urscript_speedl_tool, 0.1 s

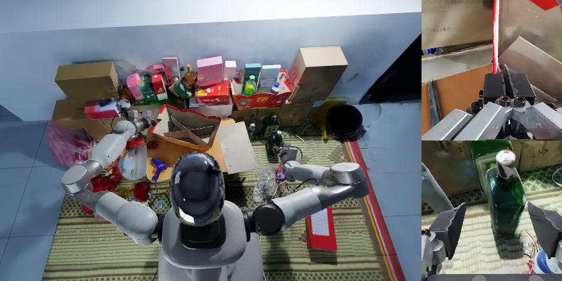R 409 1294 633, 3 61 79, 99 8 -10, 59. L -344 1192 765, 41 67 62, 91 -29 -29, 3. Camera 1599, -2 89 46, 100 2 0

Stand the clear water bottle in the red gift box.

speedl(in_tool([-0.166, 0.261, -0.103, -0.24, 0.11, -0.09]), a=5) # right
rq_move(90) # right
speedl(in_tool([0.000, 0.000, 0.000, 0.00, 0.00, 0.00]), a=5) # left
rq_move(255) # left
